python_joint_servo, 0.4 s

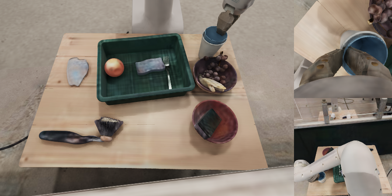R joints 18 41 65 97 -48 73 55, 451 202 108, 12 -12 -99, 67 -72 17, 39. Camera 947 -101 549, -44 1 -90, 3 100 0
arm.servo_j([0.306, 0.723, 1.126, 1.695, -0.842, 1.277, 0.953])
arm.gripper.move(0.039)

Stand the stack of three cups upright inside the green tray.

arm.servo_j([0.315, 0.760, 1.108, 1.705, -0.877, 1.264, 0.977])
arm.gripper.move(0.032)
